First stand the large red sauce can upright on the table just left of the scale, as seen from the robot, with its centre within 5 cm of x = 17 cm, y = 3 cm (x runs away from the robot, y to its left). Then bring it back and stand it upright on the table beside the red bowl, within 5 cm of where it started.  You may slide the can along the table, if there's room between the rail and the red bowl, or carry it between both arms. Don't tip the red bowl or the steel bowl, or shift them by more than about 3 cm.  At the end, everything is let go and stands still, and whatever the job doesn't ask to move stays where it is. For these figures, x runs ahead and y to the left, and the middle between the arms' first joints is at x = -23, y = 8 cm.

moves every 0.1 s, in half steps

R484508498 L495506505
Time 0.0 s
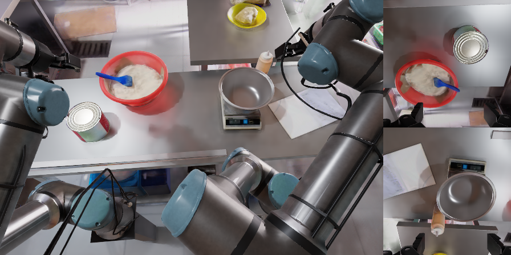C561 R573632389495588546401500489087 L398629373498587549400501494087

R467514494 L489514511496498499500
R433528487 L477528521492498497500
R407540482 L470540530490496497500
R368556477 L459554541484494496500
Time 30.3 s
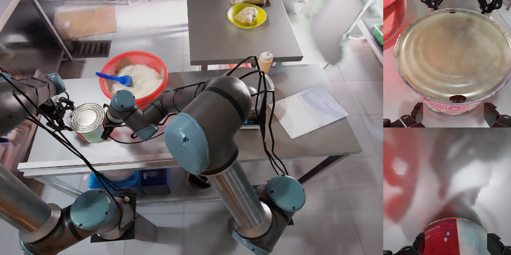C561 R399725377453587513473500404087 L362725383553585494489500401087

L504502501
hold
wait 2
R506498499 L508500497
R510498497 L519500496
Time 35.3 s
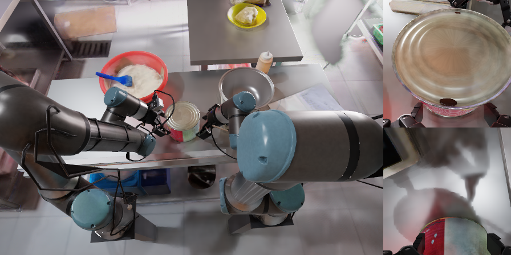C561 R503725378453587517466500406087 L469725381552585511520500402087

R556500491500516500500 L559500513500516500500
R543500491500514500500 L547500512500514500500
R529500494500510500500 L531500508500510500500
R517500496 L519500506
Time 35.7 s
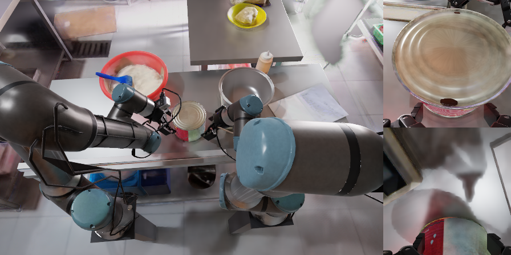C561 R509725377455587520460500408087 L475725382553585508514500401087

R508500497 L510500503
R504500499 L506500503
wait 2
L492500501
L484500500
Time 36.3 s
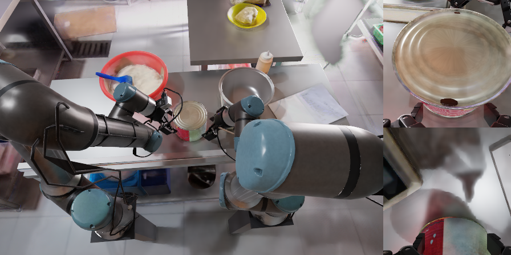C561 R510725377455587520459500409087 L476725382553585507513500401087

L478500497
L476500499
L480500497
L486500498
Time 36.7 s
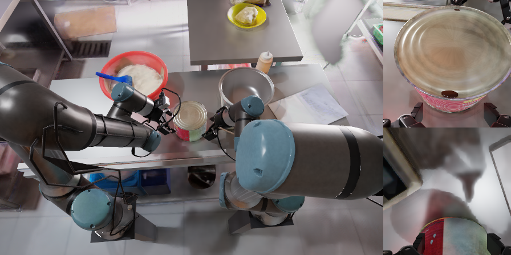C561 R510725377455587520459500409087 L474725382553585507513500401087

L490500499
L494500499
L496500499
hold
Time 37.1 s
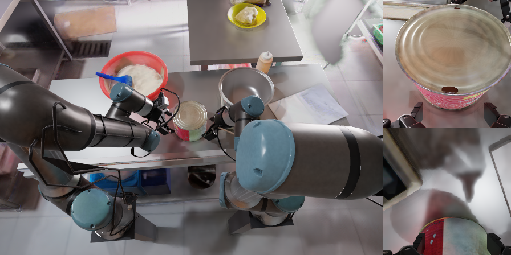C561 R510725377455587520459500409087 L473725382553585507513500401087

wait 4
R492496503 L500496500
R485494508 L502494500
R476494511500496500500 L496494499500496500500
R470494512 L490496497
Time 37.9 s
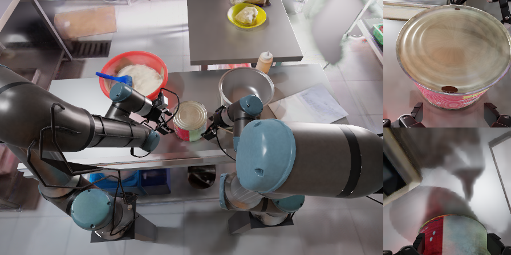C561 R508724377455587520460500408087 L472725382553585507514500401087

R462496513500490500500 L476498495500490500500
R454498512500486500500 L463498491500486500500
R442500513500484500500 L445498489500482500500
R430500511500484500500 L433498487500478500500
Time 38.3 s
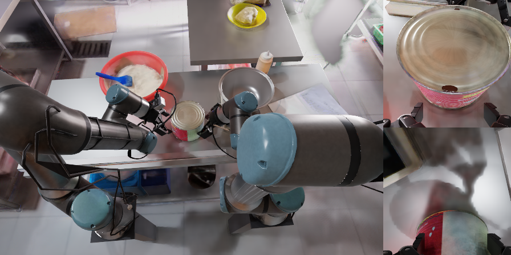C561 R504724379454587518463500407088 L469725381552585509517500402087

R420500510500484500500 L423500484500476500500
R416500508500486500500 L417500483500476500500
R414500507500482500500 L415500483502478500500
R414500509500476500500 L414500481502478500500
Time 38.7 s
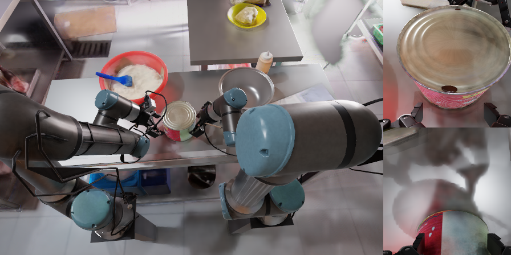C561 R494724380453587514471500404088 L459725379551585515528500404087

R414500511500468500500 L414500479500480500500
R414500513500460502500 L416500477500482500500
R414500511500452502500 L416500475500484500500
R414500511500446502500 L417500473500488500500
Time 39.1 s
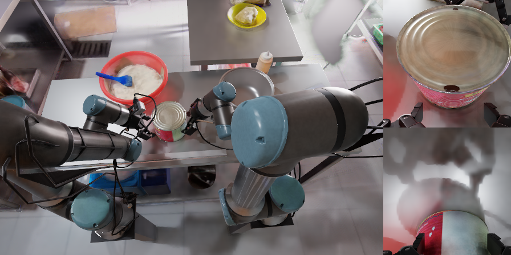C561 R483724382451587507486500401088 L449725377550585519535500407087

R414500509500444500500 L417500471500490500500
R415500505500442500500 L417500469500492500500
R413500501500446500500 L419500468
R414500495500452500500 L420500464
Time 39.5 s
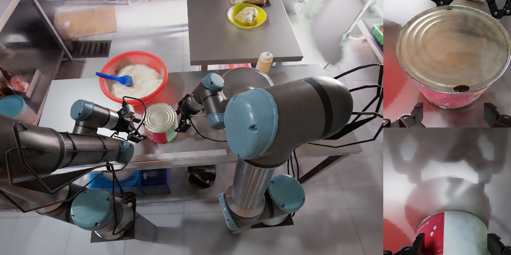C561 R475724383451587497506500400088 L440725374549585521539500408087

R415500487500460500500 L420500464
R416500481500466500500 L420500462
R416500477500476500500 L420500464500502500500
R417500473500482500500 L420500464
